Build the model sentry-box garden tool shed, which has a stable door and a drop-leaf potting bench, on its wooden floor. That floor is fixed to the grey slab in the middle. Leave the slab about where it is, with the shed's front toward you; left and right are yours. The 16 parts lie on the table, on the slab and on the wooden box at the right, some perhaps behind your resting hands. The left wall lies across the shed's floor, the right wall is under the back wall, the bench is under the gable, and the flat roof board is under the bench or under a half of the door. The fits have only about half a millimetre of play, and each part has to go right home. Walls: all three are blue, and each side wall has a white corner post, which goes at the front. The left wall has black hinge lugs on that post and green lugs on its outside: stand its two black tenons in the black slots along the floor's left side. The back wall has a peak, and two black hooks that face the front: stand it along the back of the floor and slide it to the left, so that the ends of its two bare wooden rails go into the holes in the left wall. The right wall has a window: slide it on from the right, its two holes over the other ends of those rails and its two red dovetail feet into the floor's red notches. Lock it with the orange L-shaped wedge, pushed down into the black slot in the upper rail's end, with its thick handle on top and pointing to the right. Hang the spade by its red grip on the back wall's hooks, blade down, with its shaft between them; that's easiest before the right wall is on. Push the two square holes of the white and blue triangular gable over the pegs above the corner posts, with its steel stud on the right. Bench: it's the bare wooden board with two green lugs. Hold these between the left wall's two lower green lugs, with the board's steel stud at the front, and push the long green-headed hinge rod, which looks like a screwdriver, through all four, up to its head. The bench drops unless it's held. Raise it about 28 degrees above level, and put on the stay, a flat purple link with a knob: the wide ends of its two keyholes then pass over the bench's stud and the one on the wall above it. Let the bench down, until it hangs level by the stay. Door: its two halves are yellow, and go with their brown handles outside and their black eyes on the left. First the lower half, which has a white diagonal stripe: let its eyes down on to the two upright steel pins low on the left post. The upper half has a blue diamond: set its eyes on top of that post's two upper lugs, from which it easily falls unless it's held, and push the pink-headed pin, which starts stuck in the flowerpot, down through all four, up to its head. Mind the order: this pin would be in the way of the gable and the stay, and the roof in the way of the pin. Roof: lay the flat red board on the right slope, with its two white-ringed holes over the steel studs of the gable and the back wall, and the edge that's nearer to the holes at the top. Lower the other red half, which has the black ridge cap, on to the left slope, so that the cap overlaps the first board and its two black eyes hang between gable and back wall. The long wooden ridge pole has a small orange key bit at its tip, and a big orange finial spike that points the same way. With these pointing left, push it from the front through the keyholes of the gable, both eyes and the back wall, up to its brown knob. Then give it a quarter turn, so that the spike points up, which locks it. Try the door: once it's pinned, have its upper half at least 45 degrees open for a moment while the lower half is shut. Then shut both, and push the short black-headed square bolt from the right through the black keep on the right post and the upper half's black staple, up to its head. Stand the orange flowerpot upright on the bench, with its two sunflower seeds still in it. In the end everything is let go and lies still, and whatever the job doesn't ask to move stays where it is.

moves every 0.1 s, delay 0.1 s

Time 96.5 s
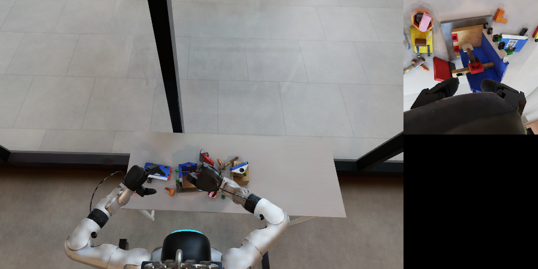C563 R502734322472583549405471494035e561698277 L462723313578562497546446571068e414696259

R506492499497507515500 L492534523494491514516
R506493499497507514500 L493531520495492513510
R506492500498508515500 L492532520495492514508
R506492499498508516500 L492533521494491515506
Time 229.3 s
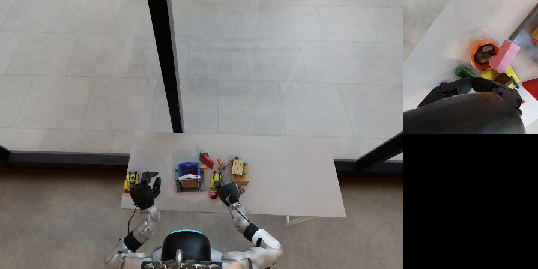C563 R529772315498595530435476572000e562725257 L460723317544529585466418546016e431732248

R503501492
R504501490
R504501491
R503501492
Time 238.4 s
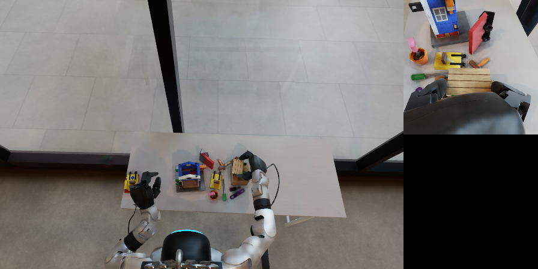C563 R546753339430570511515499599067e557719271 L460723317544529585466418546017e431732248

R499487502
R499493503
R499493503
R500493503
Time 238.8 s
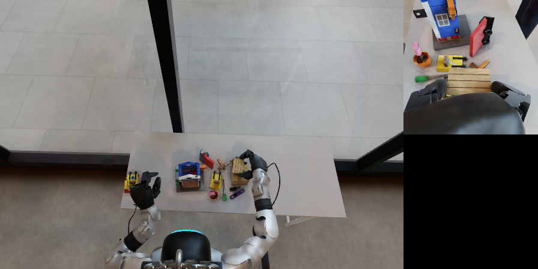C563 R546751339429570511515500599067e559718271 L460723317544529585466418546017e431732248

R500493503
R500494503
R500496502
R500498501
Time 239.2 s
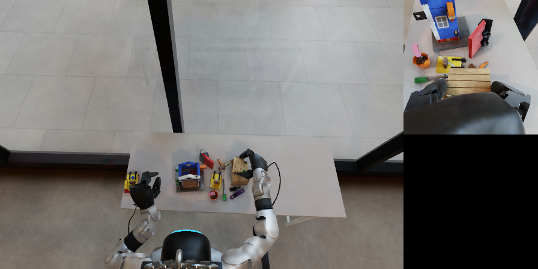C563 R546749340429569512515499599067e559717271 L460723317544529585466418546017e431732248

hold
hold
R495497498499499502490 L505491499497507500511
R491494496497497504490 L508482499494515500511
R484489493494495507490 L511476499492520500510
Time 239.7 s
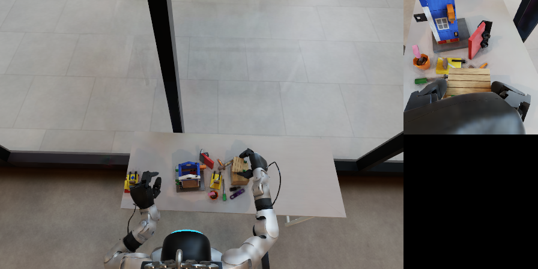C563 R544748340427568510513499599067e559717271 L461720317550532580470419551020e429730249

R479487491491494509490 L512476499491521499507
R472482488489492512490 L512479499491521499506
R469480486488491514490 L511480499491521499505
R478486489491493510490 L507486499494514498505
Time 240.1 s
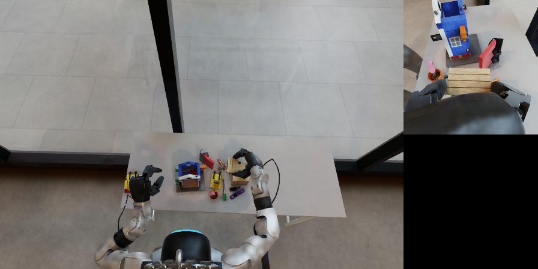C563 R537743337420560498505510599067e559715272 L464714317566540564483425564022e424725252

R477486489491493510490 L507486499495514498505
R474483488489491511490 L508485499494516499505
R478486490491492509490 L506487501496513500500
R476486489490491509490 L505488501494513499500
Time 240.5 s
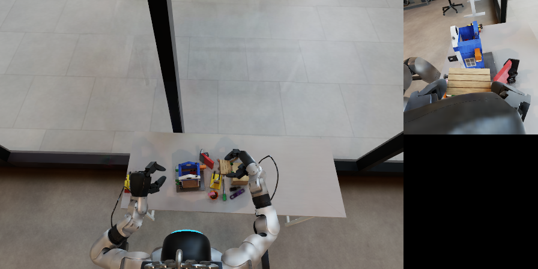C563 R529737334414549485494520598067e559713274 L467710317577543547495430571023e421721255

R471486487488489510490 L506489501493515499500
R475488489490491509490 L504489502495513499500
R474488488489491509490 L505490502495513499500
R472486487488489510490 L506489502494515499500
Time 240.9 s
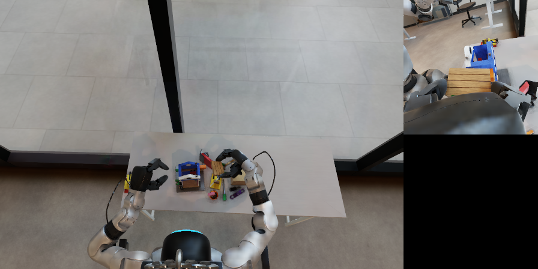C563 R522731331412537471481529594067e557711277 L470707317584546530507436576023e420718257

R476488489490491508490 L504490502495512500500
R476488489489490508490 L504491502494513499500
R473485487487489508490 L505491501493515499500
R476487489489491507490 L504492502495512499500
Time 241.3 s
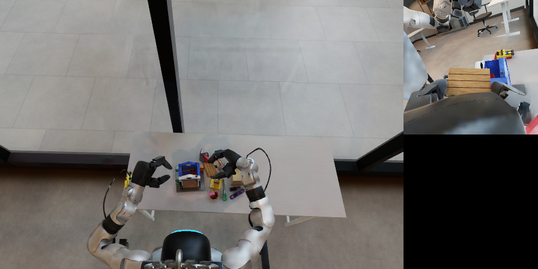C563 R513726327413525457467536587067e554709280 L473705317587547512521442578023e420715261

R477488488488490507490 L506494501494513499500
R473486487487489508490 L509495500493516499500
R476487490490490507490 L507494501495513498500
R479489490490491506490 L506497500495512498500
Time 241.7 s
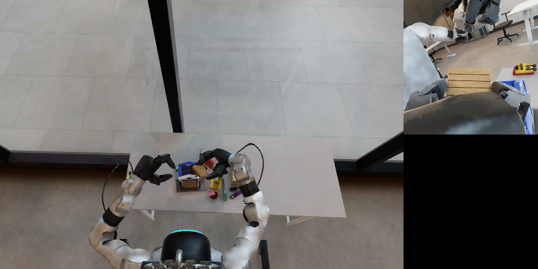C563 R504720324418511444453542578067e549707284 L476703317588548494534447577023e422713265

R480489491490491505490 L506497500495511499500
R477488490490490505490 L507495501495512499500
R483492492492493504490 L505496501496509499500
R487494493493495503490 L505498500497506498500
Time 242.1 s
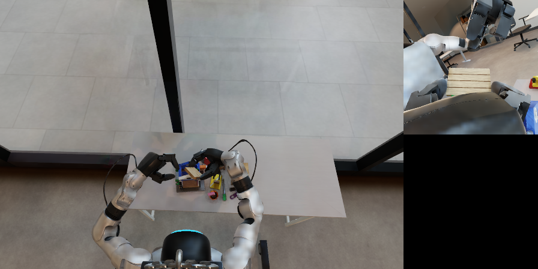C563 R498715321424501436443545568067e544705287 L479703317586547479545452575023e423713269

R488494494494495503490 L505498500499504498500
R488494495494495502490 L505497500499503498500
R489496495495496502490 L504496500
R491497496496496502490 L503497500
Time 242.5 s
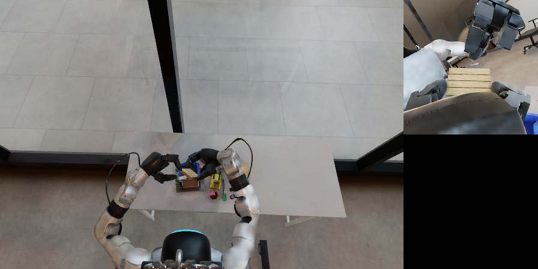C563 R494713320427495432438547563067e542703288 L481704316585546473549454574023e425713270

R491496495496496502490 L504497500500502499500
R491495496496496502490 L504496500
R491497496496496501490 L504496500
R494499497497498501490 L501495501
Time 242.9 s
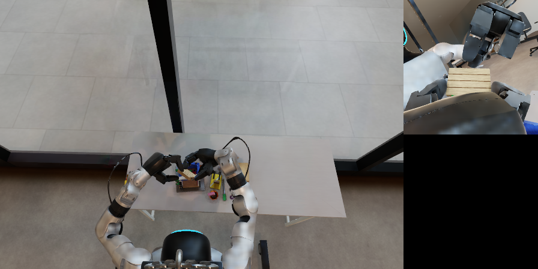C563 R492712319430491430435548559067e540703289 L482705316584545471550454574023e425713271

R496500498 L500494501
R497500498 L500494502
R498501499 L500494502
R498500498 L500494502
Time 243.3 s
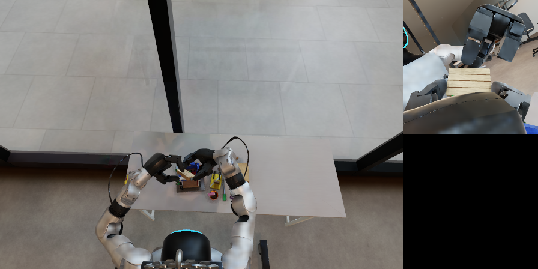C563 R491711319430490429434548558067e539702289 L483705316584545470550455573023e425713271

R498501499 L499495502
R498501499 L499497501
L499498501
hold
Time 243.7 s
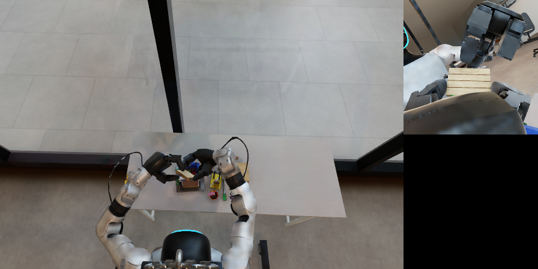C563 R491711318431489429434548557067e539702289 L483704316584545471550454573023e426713271

hold
hold
L504502498
L508504497
L509505496500500499500
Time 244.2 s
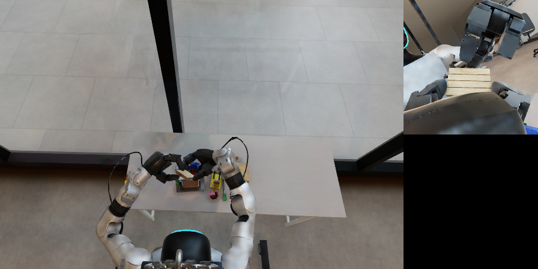C563 R491711318430489429434548557067e539702289 L483704316585545472549453573023e426713271

L509507495
L508507495
L508508495
L506507496
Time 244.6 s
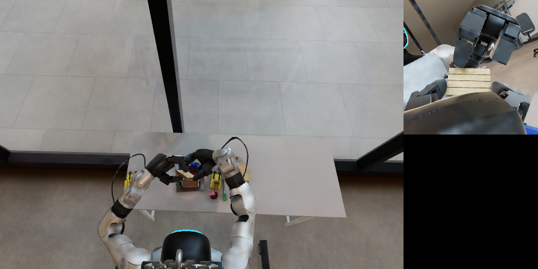C563 R491712318431489429434548557067e539702289 L486705315586543472548452573023e426714271

L506506496499499501500
L506506496
L505506497
L503505498
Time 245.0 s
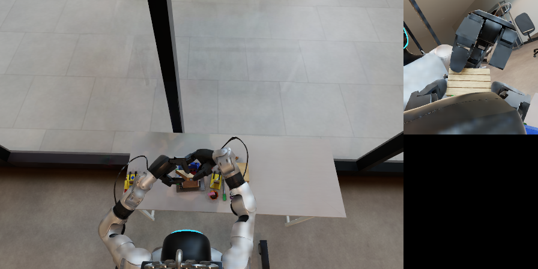C563 R491712318431489429434548557067e539702289 L487706314586543472547452574023e427715271

L502504498
L501504498
L501503498
L501504498
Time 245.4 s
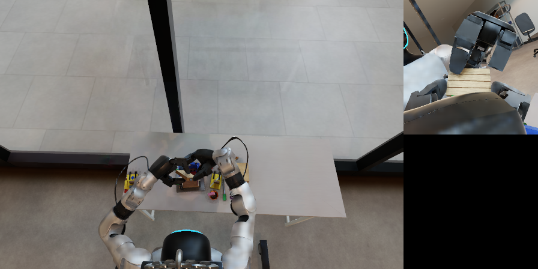C563 R491712318431489429434548557067e539702289 L488706314586543472547453574023e427715271

L501502499
L501502499
hold
L500500500500500499475
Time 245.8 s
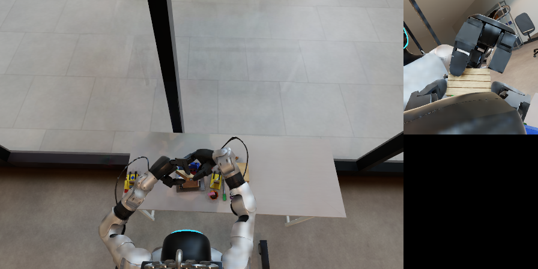C563 R491712318431489429434548557067e539702289 L488707313586543472548453574023e427716271

L500500500500500499475
L500500500500500499484
L500499500501500500492
L500499500500500500492
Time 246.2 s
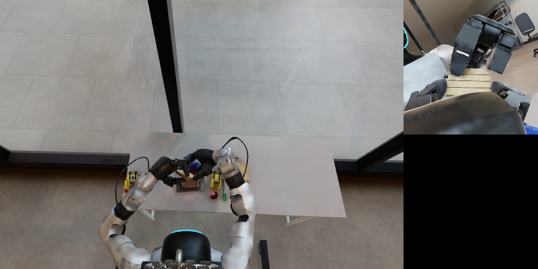C563 R491712318431489429434548557067e539702289 L488707313586543472548453574012e427716271

L500499500500500500492
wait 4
R500500500500500500518
R500500500500500500518
R500499500500500500516
R500500500500500500510
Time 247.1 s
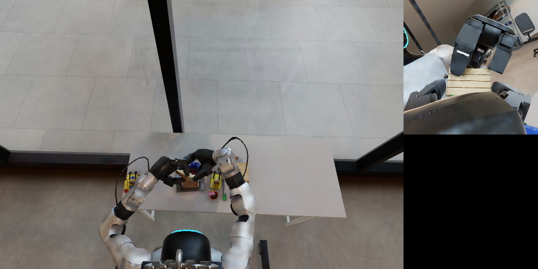C563 R491712318431489429434548557070e539702289 L488707313586543472548453574012e427716271

R500500500500500500508
R500500500500500500506
R500500500500500500505
R500500500500500500505
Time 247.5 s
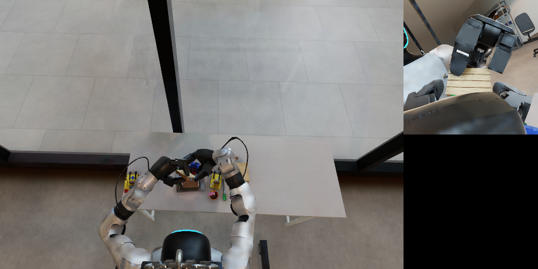C563 R491712318431489429434548557075e539702289 L488707313586543472548453574012e427716271

R500500500500500500505
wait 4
R503500502
R506500504
R510500506
R511501507
R511501507
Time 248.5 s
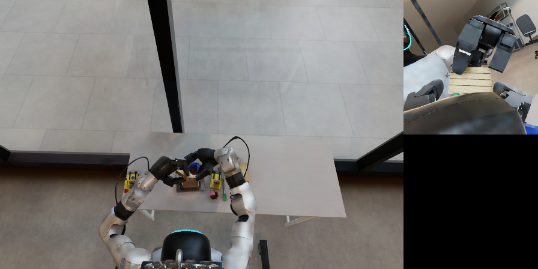C563 R493711319431487429433548556075e538702289 L488707313586543472548453574012e427716271

R510501507
R509501506
R509501505
R508501505
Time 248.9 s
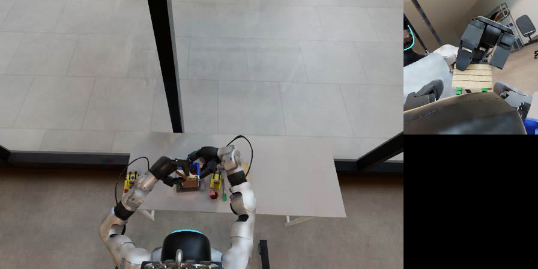C563 R496712321431487429433548557075e538701289 L488707313586543472548453574012e427716271

R506500504
R504501503
R502501501
hold
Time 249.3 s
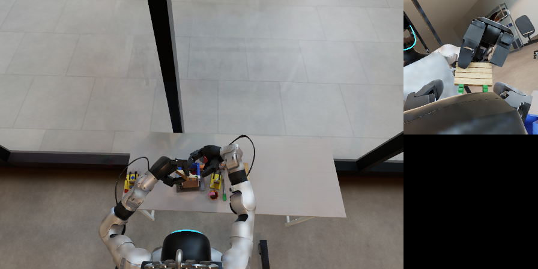C563 R498712322431488429433548557075e538700290 L488707313586543472548453574012e427716271

hold
R506503497506502499500 L485500499497495497492
R512506494511505499500 L470500498493490494492
R511503493511505500500 L472498498493490494492
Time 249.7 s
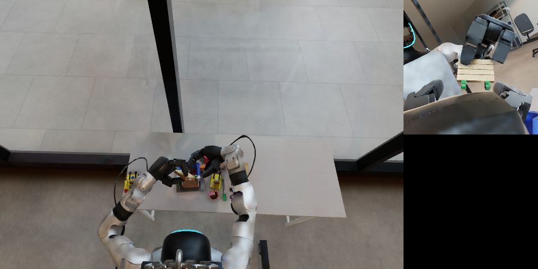C563 R499713322429491430435547560075e540701289 L485708313587542474545454577012e426716269

R511501491514505501500 L474497499492489492492
R515503490517507501500 L473499500491487491492
R521506489521510500500 L468503500488484490492
R520503488523509501500 L469502501488484490492
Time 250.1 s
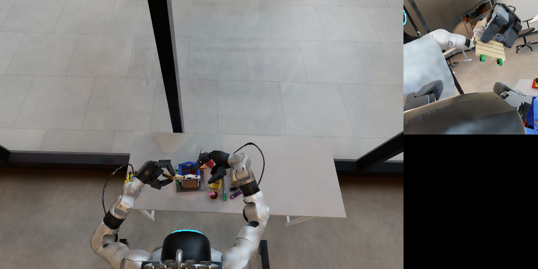C563 R505717319424503436441538572076e551708282 L475708313593532484529460587012e421717261

R520502489524509501500 L470503501487484490492
R521502489524509500500 L471504501487483491492
R522502489525510500500 L473505502486483491492
R522502489525510500500 L474506502486484491492
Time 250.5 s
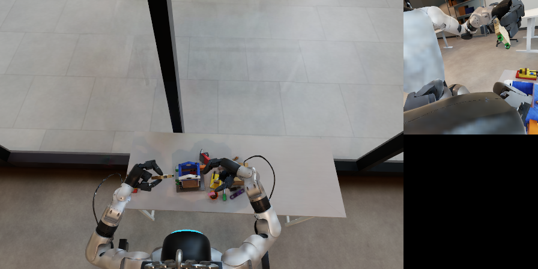C563 R513721314417518447451520585076e560714271 L464710313598520499507472596012e419718254

R522501490525510500500 L475508502485484491492
R523501491525510499500 L476510502485484491492
R524502491526510498500 L478511502484485491492
R524502491526510498500 L479512503484485491492
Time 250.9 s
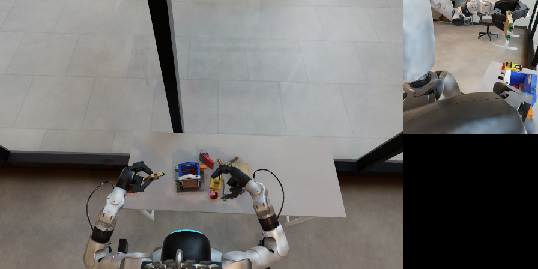C563 R520725309412529463461499592076e566718257 L456712314598511515487488598012e419719250

R516498495519506498500 L480514503483485492492e505508499
R508494499511503498500 L480516504482485492492e506509501
R503495501505501499500 L482517504481486492492
R503499500 L483517504481486492492
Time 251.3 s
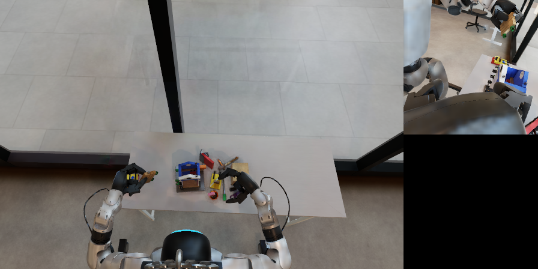C563 R525725307410536475467482593076e567720249 L450715315595506530470507595012e420721250

R503499500 L486519504480487491492
R503500500 L488520503480487491492
R502501500 L490521504479489491492
L492522503479490491492
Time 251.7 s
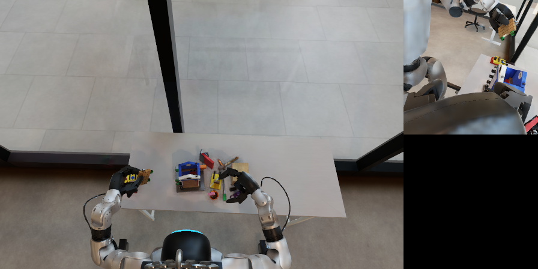C563 R525724307410537476468481593076e567720249 L445720317590504544457529585012e422723253

L494523504478491491492
L497524504478491491492e499496506
L500525504478493491492e495492504
L503526505478493490492
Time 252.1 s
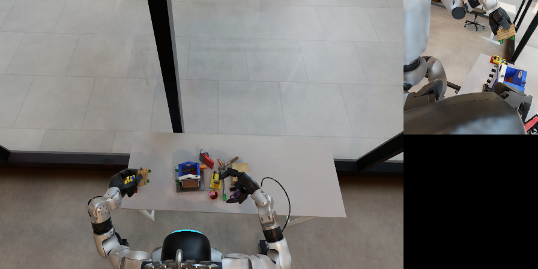C563 R525725307410537477468481593076e567720248 L442725319584507555450551570012e425724258

L508528506477494488492
L508528507477495488492
L511530507477496489492
L513531507477496489492
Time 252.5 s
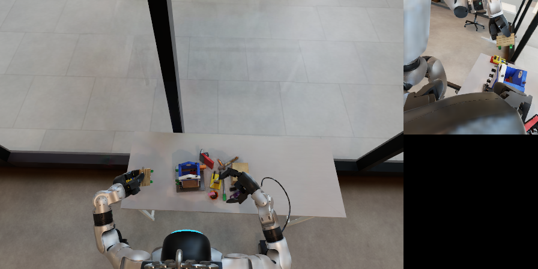C563 R525725307410537477468481593076e567720248 L444733322580511559452571551012e425722262

L517532507478498488492
L517532507478498489492
L518533507479500491492
L521532507481501492492
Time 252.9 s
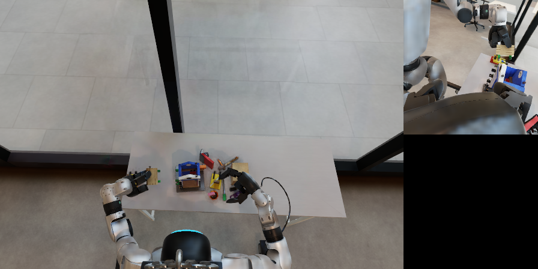C563 R525725307410537477468481593076e567720248 L450742326579514560462587531012e433723270

L518528505484501494492
L516524503488501496492
L514520501491502497492
L512516500493502498492
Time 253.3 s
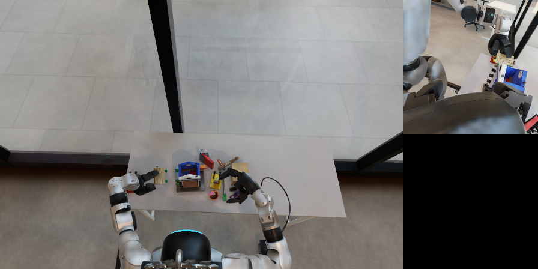C563 R525725307410537477468481593076e567720248 L455749329580516558469594517012e436720276

L510514500494502499492
L508510499496502500492
L508508498497502500492
L509506498498502500492
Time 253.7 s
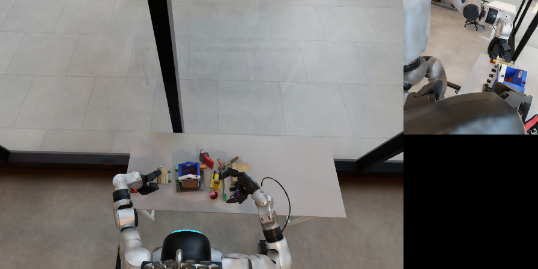C563 R525725307410537477468481593076e567720248 L458752330580517557472595512012e438718278

L511506499498502500492
L511505500498502501492
L508504499
L505503498
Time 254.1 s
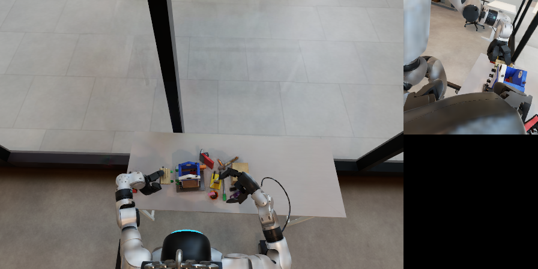C563 R525725307410537477468481593076e567720248 L460753330581517557473596511012e439718279

L503502498
L504502498
L503501498
L503501498
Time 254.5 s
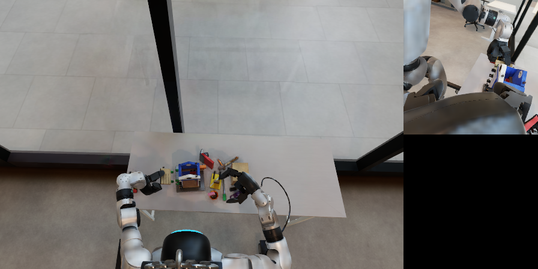C563 R525725307410537477468481593076e567720248 L461753330581518556472595510012e439718279

L503502498
L501502499
hold
hold
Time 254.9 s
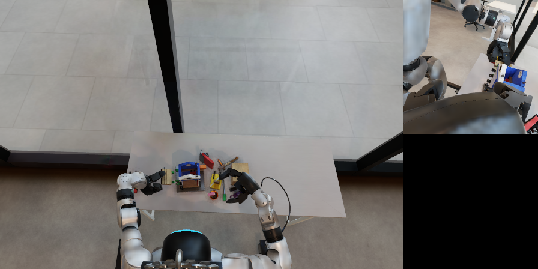C563 R525725307410537477468481593076e567720248 L462753330581518555472595511012e440718279

hold
hold
hold
hold
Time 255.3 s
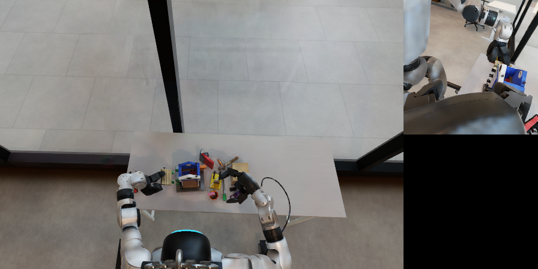C563 R525725307410537477468481593076e567720248 L461754329581518555472595510012e440718279

hold
L501499501499501500492
L502500502498501501492
L501501501
L500503500
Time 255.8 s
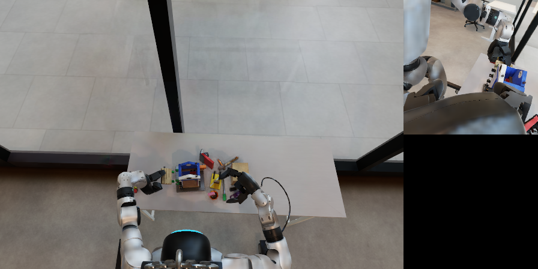C563 R525725307410537477468481593076e567720248 L462753330582519555471595510012e440717280

hold
hold
hold
hold
